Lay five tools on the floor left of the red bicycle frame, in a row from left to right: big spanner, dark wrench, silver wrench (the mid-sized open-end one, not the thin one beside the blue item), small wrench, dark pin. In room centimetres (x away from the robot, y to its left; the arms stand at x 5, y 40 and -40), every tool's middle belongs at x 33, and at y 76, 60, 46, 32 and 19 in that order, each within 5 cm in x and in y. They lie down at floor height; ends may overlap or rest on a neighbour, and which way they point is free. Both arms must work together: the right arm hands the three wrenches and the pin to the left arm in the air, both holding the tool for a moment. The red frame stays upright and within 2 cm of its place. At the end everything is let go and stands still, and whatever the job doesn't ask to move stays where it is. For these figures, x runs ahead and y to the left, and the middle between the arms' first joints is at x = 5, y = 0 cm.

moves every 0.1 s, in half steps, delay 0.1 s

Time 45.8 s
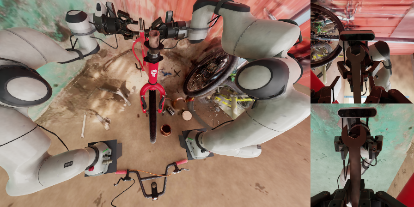C572 R492587388403500477500600500018e600555296 L483587397600499495500400500050e392571284

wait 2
L516500502
L532500505
L549500507
L561500509
L556502516
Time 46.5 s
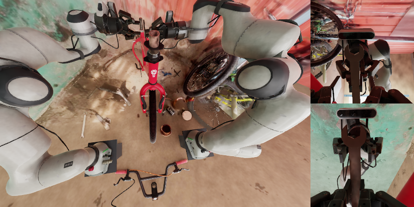C572 R492587388403500477500600500018e600555296 L486586396600499493500400500050e393571284

L546506519
L529506521
L516508521
L506506519
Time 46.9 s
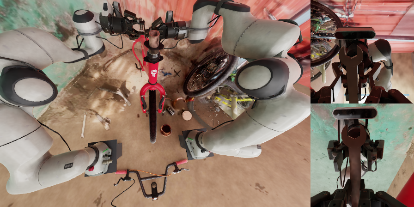C572 R492587388403500477500600500018e600555296 L492586396600500493500400500050e396572285

L502506518
L504506514500496500460
L504506508500498500460
L505506504500498500460
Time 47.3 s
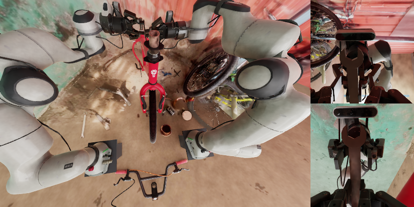C572 R492587388403500477500600500018e600555296 L492586397600499493499400500042e396572285

L506504500500498500466
L506502500500498500481
L507502498502498501483
L507502498502498501483
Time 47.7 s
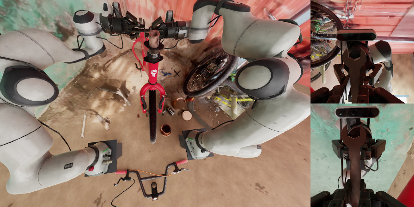C572 R492587388403499477499600500018e600555296 L492587397600499494499400501018e396573285

L507502498502498501483
L507502498
L507502498
L507502498
L507502498
L505502498
L503500497
R497502497 L501500496
R495500496 L501500496
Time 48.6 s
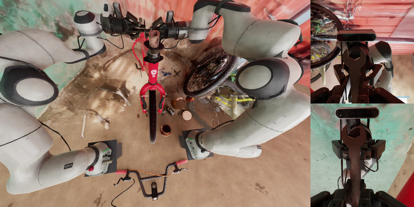C572 R493587388403499477499600500018e600555296 L493587398600500494500400500018e396572285

R495500496 L499498496
R495500496 L499498496
R495500496 L499498496
R495500496 L499498496
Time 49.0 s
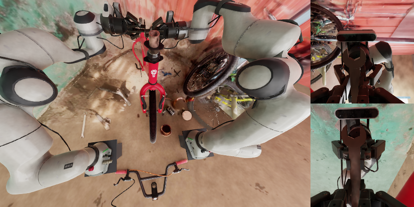C572 R493587388403499477499600500018e600555296 L493587397600500495500400500018e396572285

R496500499
hold
hold
hold
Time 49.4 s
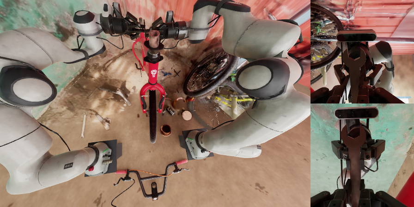C572 R492587388403500477500600500018e600555296 L492587397600500495500400499018e396571284

R498500499500498500532
R498500499500498500532
R498500499500498500532
R499500504500500500524
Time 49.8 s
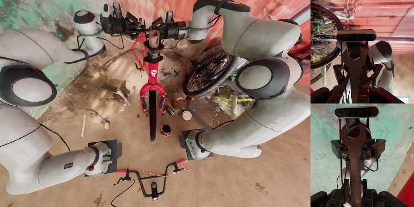C572 R492587387403500476500600500032e600555296 L493587397600500494500400500018e396571284

R505502510498502499512 L494502506
R511502512 L491502507
R511502512 L491502507
R509502510 L491502507
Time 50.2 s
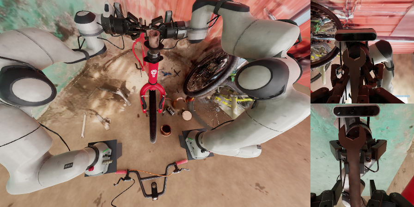C572 R491587387403500476500600500050e599555296 L494587396600499494499400500018e396571284

R506502506 L494502506
R503500503 L496500505
hold
hold
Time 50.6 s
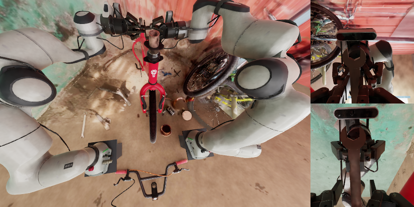C572 R492587388403500476500600500050e600555296 L492587397600500495500400500018e396571284

R521498501 L473498499
R541498504 L445498493
R572508506501500496484 L402514476496500505490
R596520504503498492485 L370530454494500511490
R606554501507496479485 L352560427493498521490
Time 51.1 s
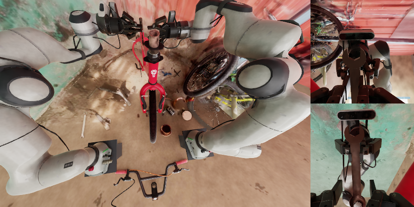C572 R498588389403501477501600500043e601555296 L485587398600500496500400500018e393570283

R603580498513496469500 L350584403491496526490
R595602495517494459500 L354600385489496532490
R586610492518494455500 L360608374487496536490
R582612489520492454500 L363612371488496540490
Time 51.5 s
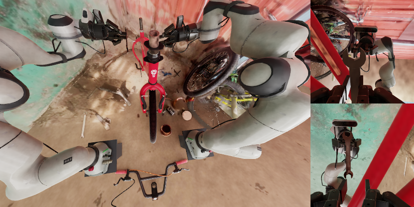C572 R514601391405518476517598504034e605555296 L461597390600509499509400505018e384561274

R582612491520494454500 L365612372488496540490
R580616494523494453500 L367610372488498540490
R580618496524494451500 L367608372487498538490
R579620494524494451500 L369608373487498538490
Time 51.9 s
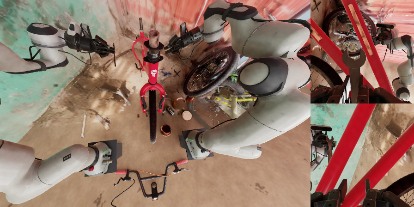C572 R528620392413542475540591512034e606556296 L439612376596526502526404511018e381551263

R577622491524494451500 L371608374487498536490
R572626487523494453500 L375610373487498536490
R572628483521492452500 L379612375487498538490
R566632481521492452500 L384616378486496540490
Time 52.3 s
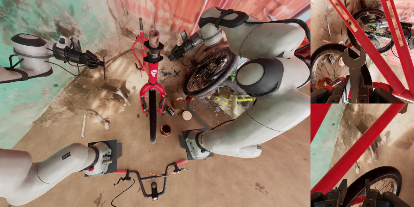C572 R540640394427564478561577521034e604556297 L418628362591542503541411519018e380545255

R562632480521492452500 L385620381486496540490
R554636479520492454500 L389622382485496541490
R548636477520490456500 L391624381487496542490
R540640476517490457500 L393626382487496542490
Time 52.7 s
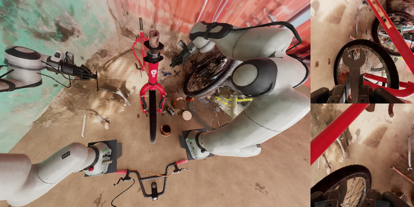C572 R549661394445582483577557528034e601556297 L399646347581558503555421527018e380542250

R533644478517490457500 L396626381487496542490
R520650479517492459500 L398628379485496541490
R511654481514494460500 L401628378485496541490
R503654480513494462500 L405630379485498541490
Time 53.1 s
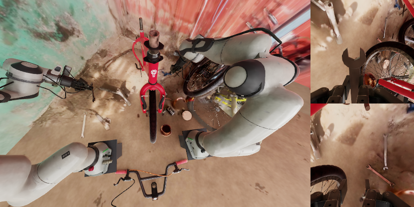C572 R553683392465593489586537535034e595559299 L382666333568573503568436536018e380541247

R498652480513496464500 L407630378485498543490
R498650482513496464500 L410632381483498543490
R497650484513496464500 L414636383483498543490
R500648487512496466500 L415640387482496540490
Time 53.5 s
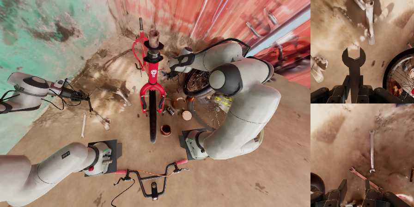C572 R552707390482598494590519539034e586567304 L366686317551586500578454543018e378542247

R501648490511496470500 L416644390482496540490
R503646497508496477500 L417646392480496540490
R507646505506496483500 L416646394479496541490
R509636512504498489500 L423650401480496540490
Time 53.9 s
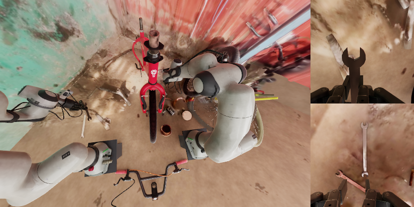C572 R550729386496600498591505540034e576580308 L351706301532594496583474550018e373546252

R512624515505498493500 L427654406480496538490
R511600517504498495500 L443666416483498530490
R510578514 L456678427485500524490
R508544513 L476682447490504516490
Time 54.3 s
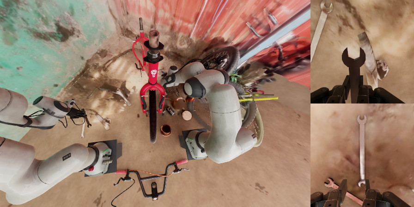C572 R550748386498600498591502541034e573594312 L339728287515598489583493555018e366559263

R508518513 L487684466492504510490
R509500512 L496662482494506504490
R510492508 L501636492
R511492504 L503588503
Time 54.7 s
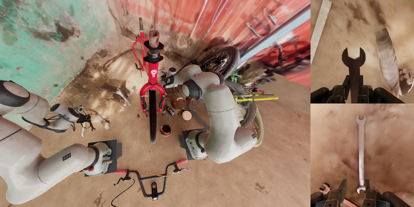C572 R550753388498600499591502541034e573600313 L336749280509599486583500555018e359577273

R513494500 L506548508
R511494500 L509518512
R507494498 L511504510
R503496497 L514500507
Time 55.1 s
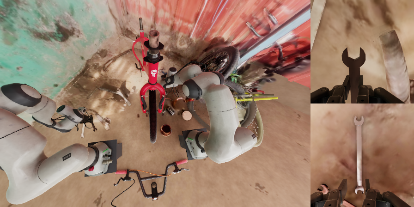C572 R551753389499600500591501541034e573600313 L335760280508598484584502555018e356588276

R499496496 L516500503
R499496496 L515500501
R499496496 L511500498
R499496496 L508498494
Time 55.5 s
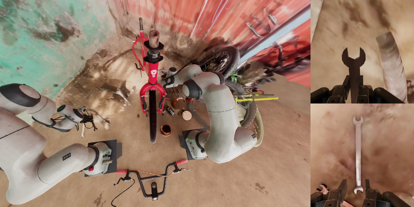C572 R552753389500600500591501541034e573600313 L336761281509598485584501554018e355588276

R500496494 L506498494
R500496494 L506498494
R501498496 L506498496
L503498497
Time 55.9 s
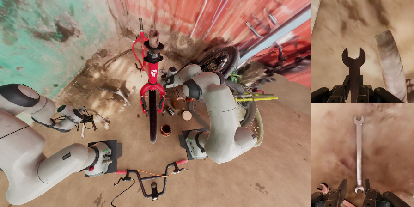C572 R551752388500600500591501541034e573599313 L337761280510598485584500554018e355588275

hold
hold
L497496501
hold
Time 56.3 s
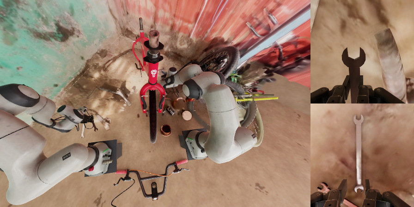C572 R552752388500600500591500541034e573599313 L337761280510598485584500554018e355588275

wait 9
R499514504 L500516500
R497526508 L500532500
R497550509 L500548500
R495572513 L500562500
R495594515 L497570503
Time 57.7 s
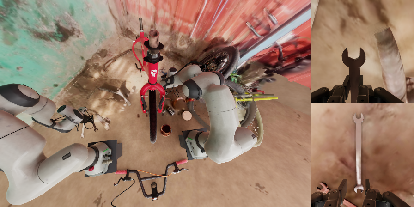C572 R552754387500600499591500542034e572601313 L337761279510598485584500554018e355588275

R494610517 L493572508
R494602517 L492566512
R495590520 L492558512
R495566520 L493548514
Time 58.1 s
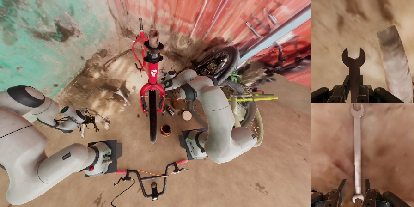C572 R552766387501600499591500542034e572612313 L338767279510598484584500554018e354594276

R495548521 L493542513
R495532520 L493536513
R498524518 L494532511
R500520513 L494530511
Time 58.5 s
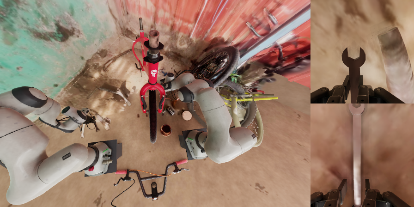C572 R551772388500600500591500542034e572619313 L337769279510598484584500554018e354596277

R500518511 L497528509
R502516507 L497528509504498501519
R502516505 L497526508502498501519
R503514503 L499498504503498499519
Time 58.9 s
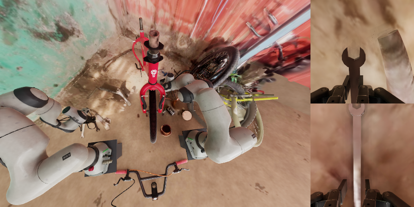C572 R551773388500600500591500542034e572620313 L337771280509598485584500554022e353597277

R503514503 L497466501503500499511
R503512503 L497420508
R504512501 L498380512
R504512501 L504350514
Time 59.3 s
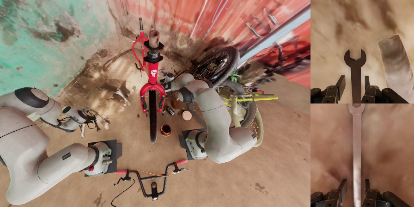C572 R551774388500600500591500542034e572620313 L335770282508599486584501554036e353596277

R504512501 L511332512
R504512501 L518344504496500494500
R504510501 L520364497493502495500
R503510503 L522406486492502497500
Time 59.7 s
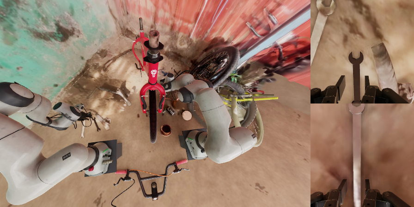C572 R551774388500600500591500542034e572621313 L333753287509599489584499554036e356582274

R502508505 L521440478492502499500
R501506504 L519466475494500500500
R497506503 L518478474494500498500
R496506501 L512480477494500498500
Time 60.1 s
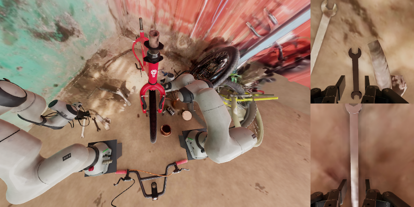C572 R552774388500600500591500542034e573621313 L335746288509599488584499554036e360574272

R494506498 L511480481
R494506498 L507478486
R497506497 L507480492
R497506497 L505484498
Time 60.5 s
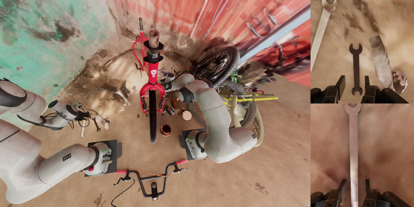C572 R552774389500600500591500541034e573621313 L336745285510599486584499554036e361573272

R497506497 L504490499
R497506497
R497506497
R498504495 L498506499
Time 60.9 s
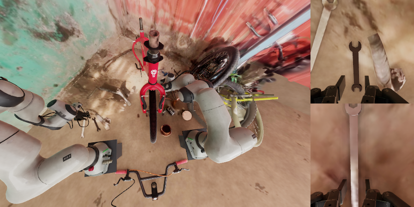C572 R552774389500600500591500541034e573621313 L336742285510598485584500554036e362571271

R498504495 L497506501
R498504495 L497506501
R498504495 L497506501
R498506495 L497506501
R498506495 L497506501
R498504495 L497506501
R498504495 L497506501
R498504495500500500466 L515480518503502492514
R498502495500500500466 L530454536505504487514
R499500496500500500466 L555412562511506476513
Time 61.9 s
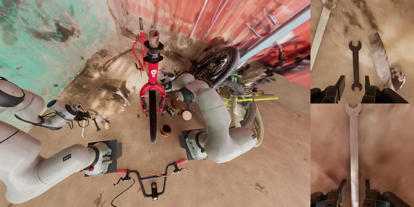C572 R552774389500600500591500541027e573621313 L337742285511598485584499554043e362570270

R505496493498500499480 L572374585514508467500
R505496493498500499488 L582342597518510460500
R505496493498500499488 L582326597521510459500
R505466493498500499488 L585324596524510457500
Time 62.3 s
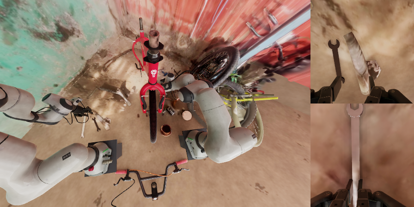C572 R551774389499600500591500541012e573621313 L348728296525596488584484551050e364560264

R505436493 L588330594523510459500
R505384493 L589336595521512459500
R505334493 L591342598521512459500
R506288489497502503490 L591344602522512457500
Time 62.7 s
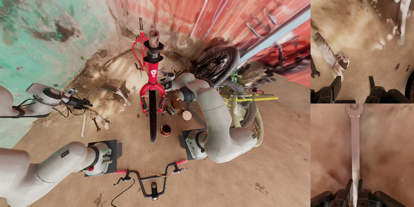C572 R551770390499600501591500541012e573617314 L361704309544589493581464546050e370548253

R509264482496502505490 L591344604524510457500
R516254467492502512490 L590344606524510457500
R521256459488502517490 L590344606524510457500
R525262454485500524490 L592344607524508457500
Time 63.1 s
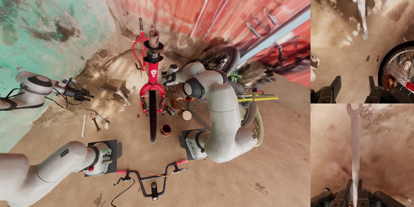C572 R550742394496600502592503540012e576594312 L376682322562579496573444539050e374544249

R525268454486502529490 L594346607525508458500
R522274455486502533490 L596348608525508458500
R518276455487502536490 L598348607525508458500
R509280457487502538490 L602348608523508459500
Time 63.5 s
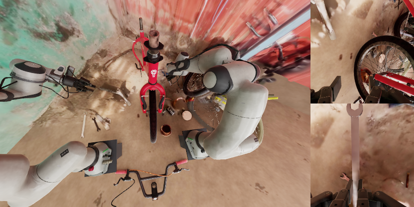C572 R554711394484599497591516537012e587571306 L390661336576565499562428532050e376543249

R503280456486502540490 L604352609523508459500
R489282458487502542490 L608356610523508459500
R480284459488502545490 L613362614520508460500
R465286460487504548490 L618366616518508460500
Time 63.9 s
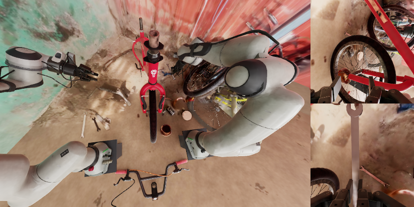C572 R556681392466594492588535533012e597557297 L406640349586550500549416522050e378543250

R452288462488504553490 L622368617517508459500
R435290467486504559490 L624370618515506459500
R423292471486506563490 L626372619515506459500
R408298472487506566490 L626374617515506459500
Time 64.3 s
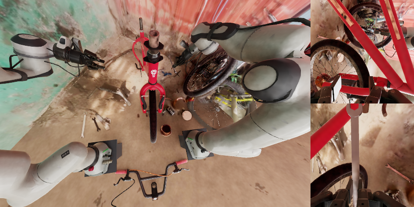C572 R550652389444582487578558525012e603549289 L425622362593535499535408514050e378546256

R397304472487506567490 L627374615514506460500
R385314470486506569490 L627374615514506460500
R379322470485506571490 L626372617514504460500
R375328471485508571490 L622376617514504460500
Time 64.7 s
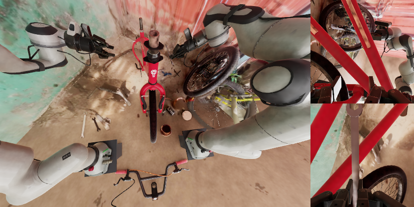C572 R536626388420558485556581515012e605546286 L446607375598521496521403508050e379553264

R375332471485508571490 L618382616513502462500
R377332469486508569490 L605404605511500468500
R379334466486508569490 L593422592510496472500
R373358464489508560490 L584442574508494477500
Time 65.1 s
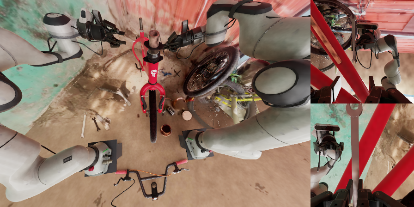C572 R518604386405526485526597505012e605546285 L465593386599508492509400503050e383561275

R369380462491508550490 L580452562506494483500
R382420463497506533490 L575460552503494486500
R394452469500506519490 L573464547502492488500
R431472480503506510490 L547468540502492488500
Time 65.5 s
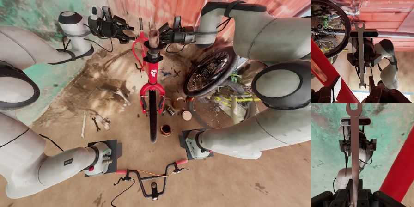C572 R500589383401503486503600499012e602546285 L478591391599505491505400501050e388567280

R462478487504506508490 L523470536502492488500
R486480493504506508490 L501470534502492488500
R495480496504506508490 L491470533501492490500
R495480496504506506490 L489470532501492490500
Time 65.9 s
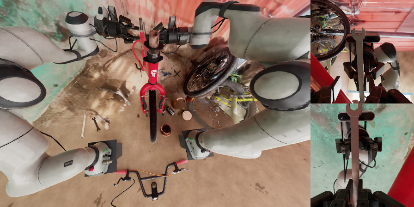C572 R493589381401502486503600498012e600546285 L484591392599504491504400501050e391568282

R495480496504504506490 L492470529501492490500
R496484494502504505490 L493476525501494490500
R497488490 L497484516500496494500
R498492489 L497492508
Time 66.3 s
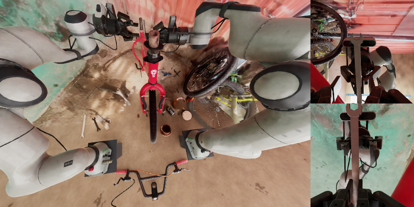C572 R493587382401500488500600499012e600546285 L483588395600502493502400500050e391569282

R497494490 L499496502
R498496493
hold
hold
